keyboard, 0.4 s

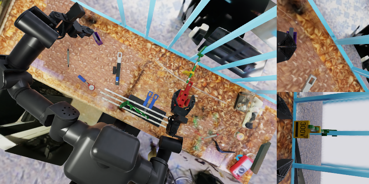R 304 838 -14, 42 17 89, 90 -2 -43, 85. L -279 810 340, 37 91 21, 47 1 -88, 0. Camera 996, 0 100 -2, 100 0 0

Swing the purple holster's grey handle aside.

R> a3 f7 w22 i2 e1 x1 L> d7 f8 w12 k1 e1 j2
